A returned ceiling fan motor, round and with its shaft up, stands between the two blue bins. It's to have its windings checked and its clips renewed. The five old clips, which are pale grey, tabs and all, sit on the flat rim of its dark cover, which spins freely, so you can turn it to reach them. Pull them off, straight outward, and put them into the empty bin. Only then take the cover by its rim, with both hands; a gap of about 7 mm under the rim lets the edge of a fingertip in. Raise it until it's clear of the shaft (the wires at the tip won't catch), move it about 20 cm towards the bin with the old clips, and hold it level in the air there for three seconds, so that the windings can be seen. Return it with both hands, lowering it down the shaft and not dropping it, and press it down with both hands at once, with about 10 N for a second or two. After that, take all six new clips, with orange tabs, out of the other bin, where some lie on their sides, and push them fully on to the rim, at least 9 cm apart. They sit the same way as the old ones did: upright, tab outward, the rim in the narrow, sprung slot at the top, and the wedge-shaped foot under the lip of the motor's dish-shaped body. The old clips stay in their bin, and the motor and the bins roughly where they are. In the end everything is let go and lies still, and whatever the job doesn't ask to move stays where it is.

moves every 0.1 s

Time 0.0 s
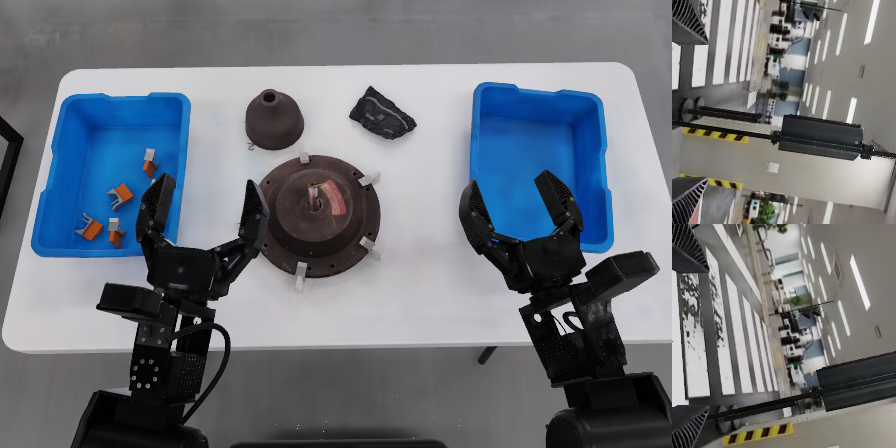C568 R553645330475499597594524524104e574640183 L463637327513487598598485485104e441641179

R494504497498501499460
R488509495495501499460
R478515490492502499460e514494494
R473518487491503498460e518493495
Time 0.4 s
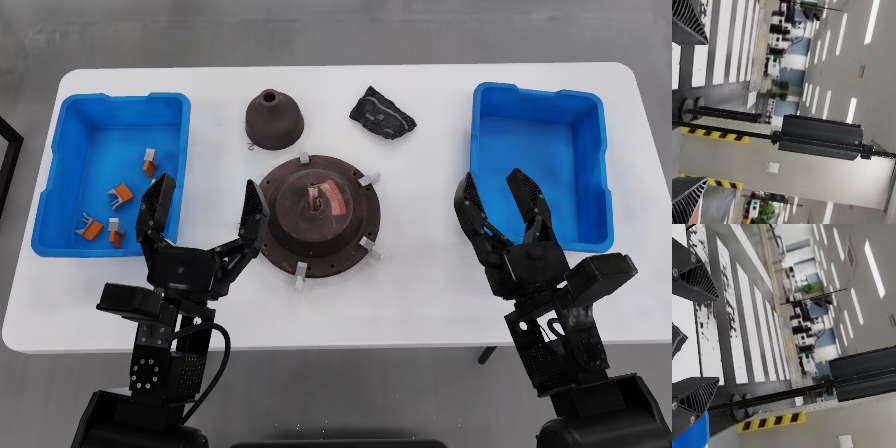C568 R549650328480507598596523518062e576639181 L463637327513487598598485485104e441641179

R471517487491500498460
R472516488491501498468
R472516487491502498482
R469518486490502499494e507500504
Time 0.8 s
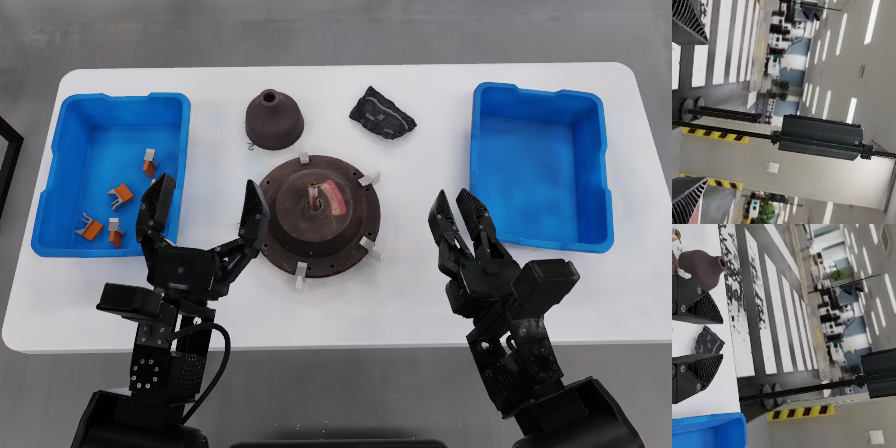C568 R538658323483522596597522512026e576638180 L463637327513487598598485485104e441641179

R471518487490503498500e510502509
R468517487490501497500
R468516487490501498500
R470516488491502498500
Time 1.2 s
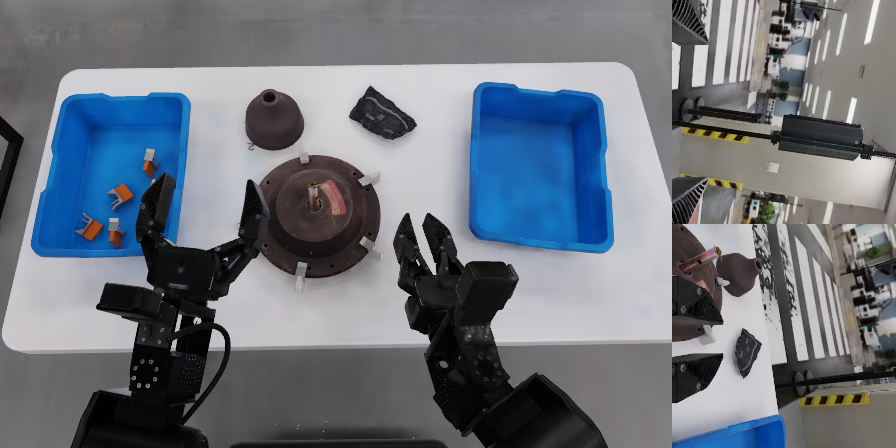C568 R527666318489537592598519504026e575640183 L463637327513487598598485485104e441641179

R470517488490503498500e493508514
R470517487490503499500e496508518
R469516488491501498500
R469519487490502498500
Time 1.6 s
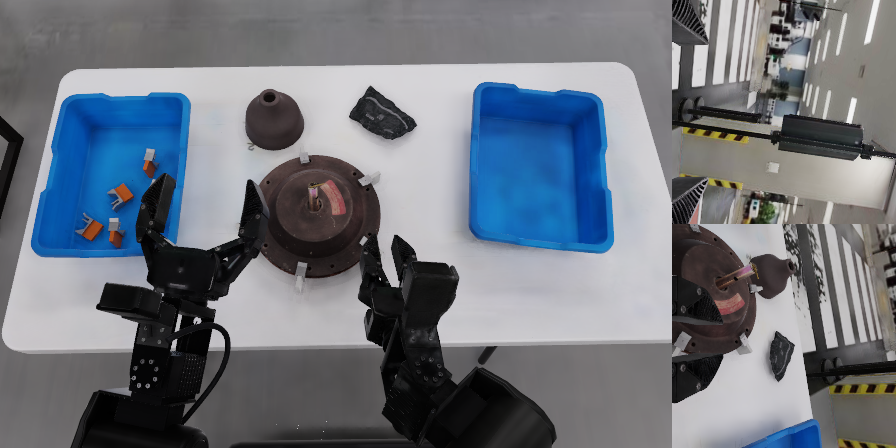C568 R517673313494549587599517498026e570642188 L463637327513487598598485485104e441641179

R470518488490502498500e482508516
R471519488490502498500e485507519
R471518489490502497500
R480511492494501499500e490504513 Le500500500
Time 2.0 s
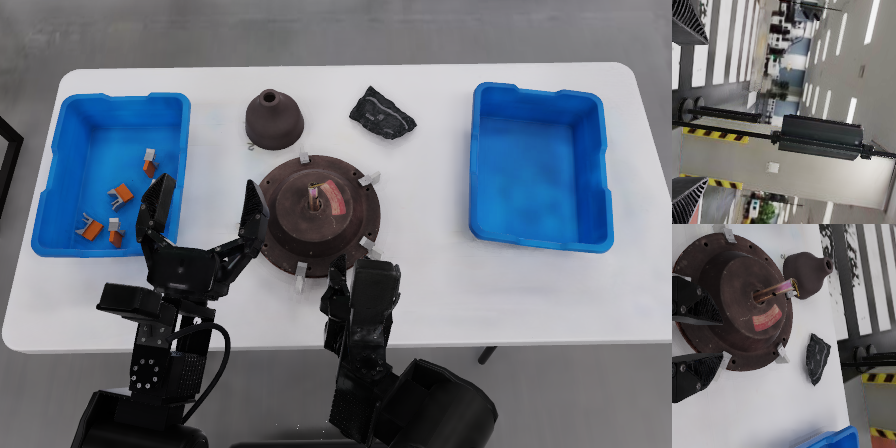C568 R505681307500562578599512491026e561645194 L463637327513487598598485485104e441641179

R491502498e508503512 Le500500500
R491508496497501498500
R489507495496501499500e497503512 Le500500500
R492503497e507502513 Le500500500
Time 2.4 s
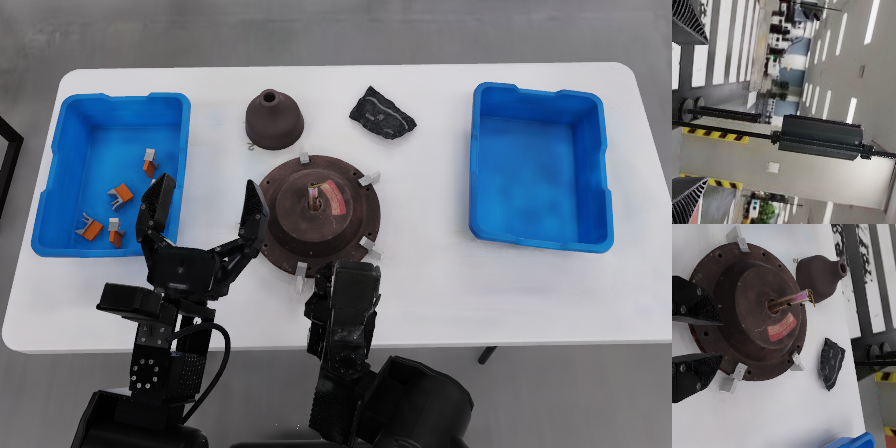C568 R502683305501566575599511489026e561646198 L463637327513487598598485485104e441641179

R490508497496501498500
R488508495496501498500e495502512 Le500500500
R491503497e506502513 Le500500500
R489509496496501498500
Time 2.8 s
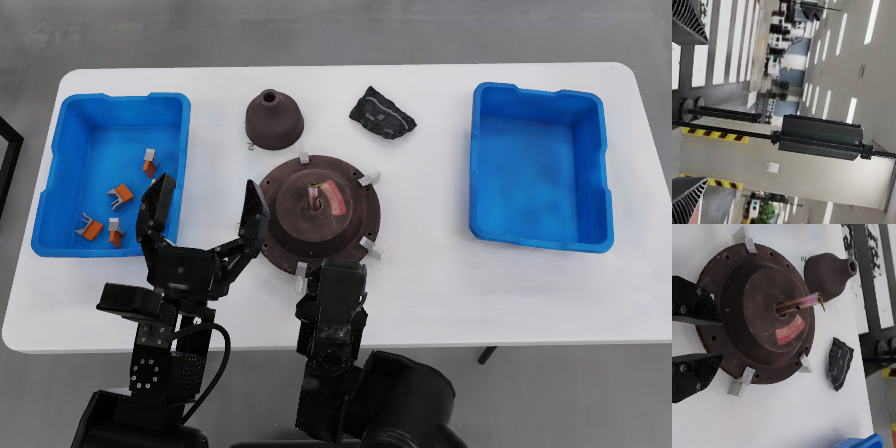C568 R499686304504569572599508487026e561647203 L463637327513487598598485485104e441641179

R488509495496501499500e495502512 Le500500500
R491503497e505501513 Le500500500
Re511501512 Le500500500
R489507495496500498500
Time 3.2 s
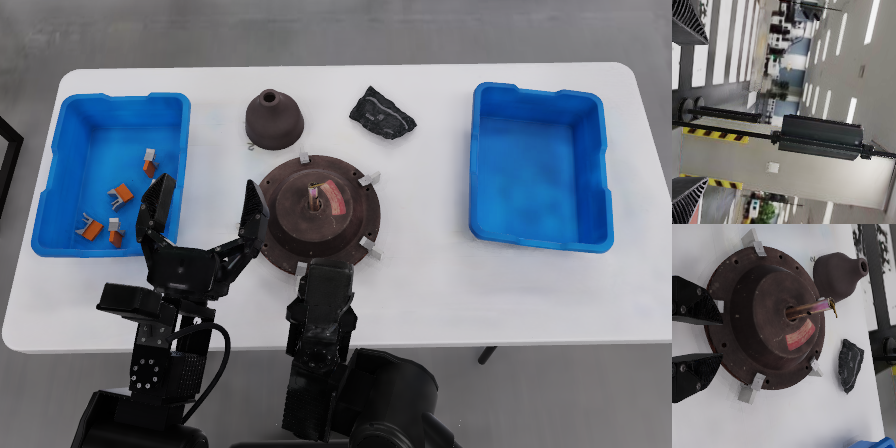C568 R496688303505572570599507486026e561648208 L463637327513487598598485485104e441641179

R490507495496500498500e494501511 Le500500500
R493502497e503501512 Le500500500
R493506497497501499500
R491507496497501499500e495500510 Le500500500
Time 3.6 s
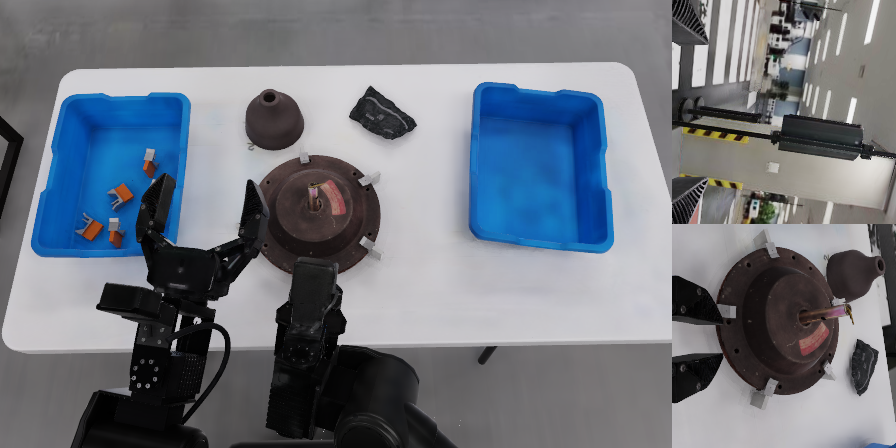C568 R492690301506575566599505484026e559648211 L463637327513487598598485485104e441641179

R494503498e503500512 Le500500500
R494505498498501499500
R494505497e497500509 Le500500500
R495502498e503500511 Le500500500
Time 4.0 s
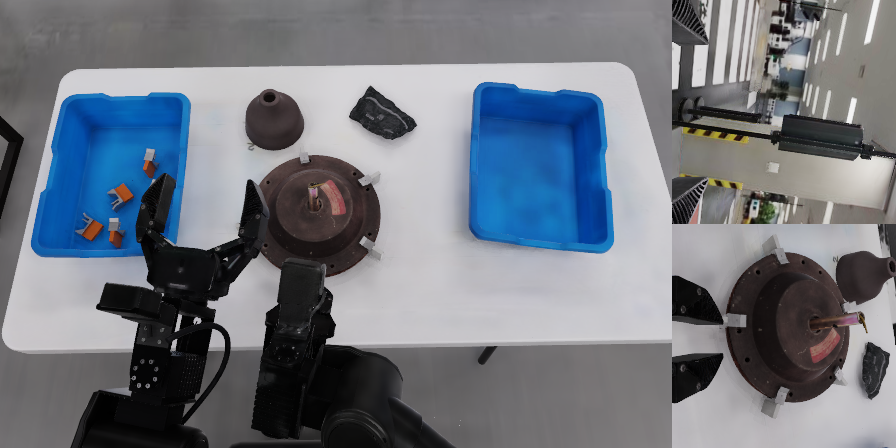C568 R490692300507577564598505483026e558648215 L463637327513487598598485485104e441641179

R496504498498500499500
R495504498e497500508 Le500500500
R492505496497500499500
R496503498e498499509 Le500500500
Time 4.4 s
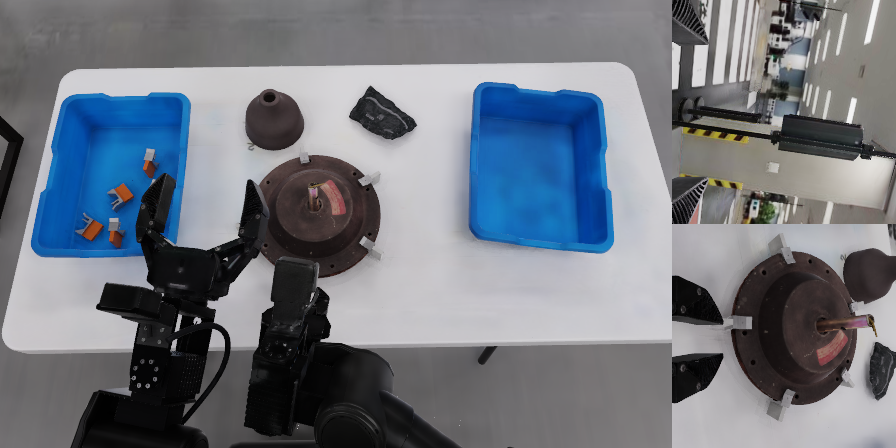C568 R488694299509579561598503482026e557648218 L463637327513487598598485485104e441641179

R493503497498500499500
R497502500e500499508 Le500500500
R496503498
R499502500e503499507 Le500500500
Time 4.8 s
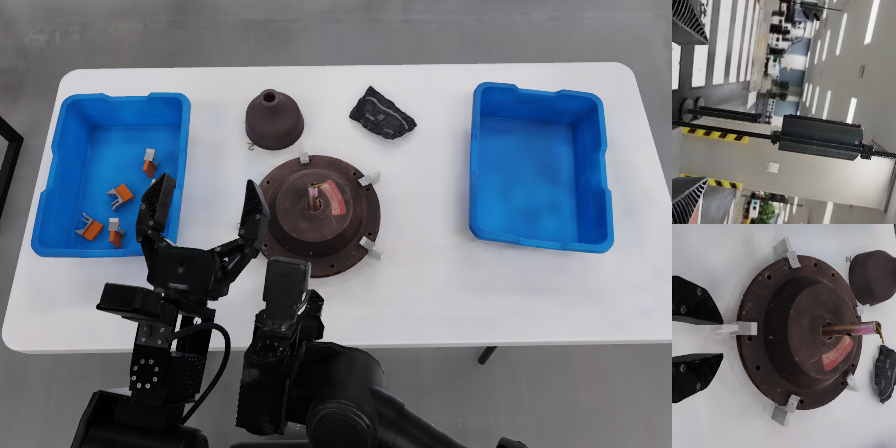C568 R486694298509579560598502482026e557647221 L463637327513487598598485485104e441641179

R497503498499501500500
R498502499e500499508 Le500500500
R496503498498500500500
R499502500e501499508 Le500500500
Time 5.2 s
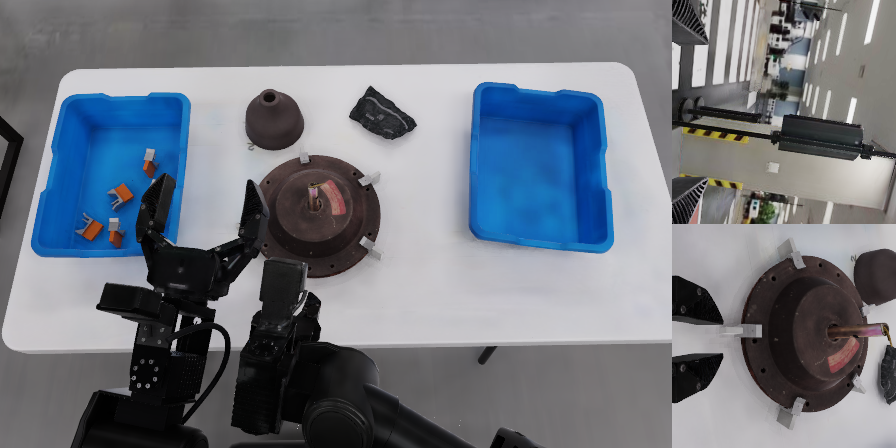C568 R485695298510580559598502481026e557647223 L463637327513487598598485485104e441641179

R497502499499500499500
R498502499e500499507 Le500500500
R496503497499500499500
R498502499e500499507 Le500500500
